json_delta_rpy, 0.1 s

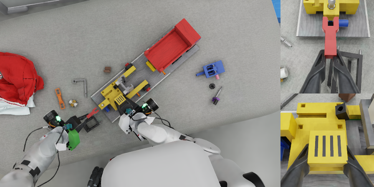R 282 49 44, 77 40 -49, 46 -89 1, 30. L 249 165 66, 38 -72 -58, -88 -47 0, 9. Camera 204 9 1023, 9 -3 -100, -22 -97 1

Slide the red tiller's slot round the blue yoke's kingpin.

{"right": {"grip": 0.00}, "left": {"position": {"x": 0.6, "y": -1.0, "z": -0.9}, "grip": 0.00}}
